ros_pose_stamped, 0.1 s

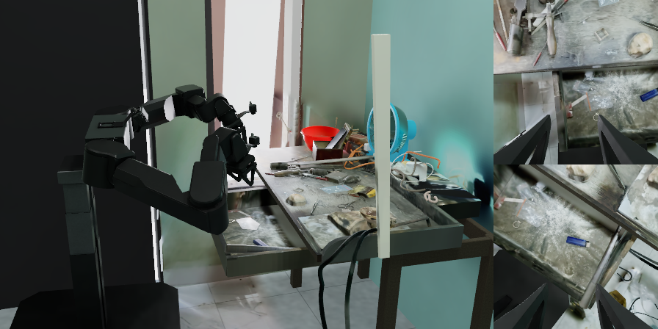R 521 -120 149, 34 26 -90, 62 -79 0, 49. L 562 191 175, 50 0 -87, 1 -100 1, 49. Base. Camera 281 -1757 806, 14 93 -34, 99 -15 0
right_pose: {position: {x: 0.5213, y: -0.1197, z: 0.1493}, orientation: {x: -0.922, y: -0.319, z: -0.207, w: 0.071}}
right_gripper: {position: 0.0492}
left_pose: {position: {x: 0.5619, y: 0.1909, z: 0.1748}, orientation: {x: 0.966, y: 0.005, z: 0.257, w: 0.003}}
left_gripper: {position: 0.0490}
base: {forward: 0.0000, left: 0.0000, turn_left: 0.000}

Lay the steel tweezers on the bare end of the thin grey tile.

right_pose: {position: {x: 0.5214, y: -0.1197, z: 0.1493}, orientation: {x: -0.922, y: -0.319, z: -0.208, w: 0.070}}
right_gripper: {position: 0.0500}
left_pose: {position: {x: 0.5619, y: 0.1910, z: 0.1747}, orientation: {x: 0.966, y: 0.005, z: 0.257, w: 0.003}}
left_gripper: {position: 0.0503}
base: {forward: 0.0098, left: 0.0000, turn_left: -0.001}
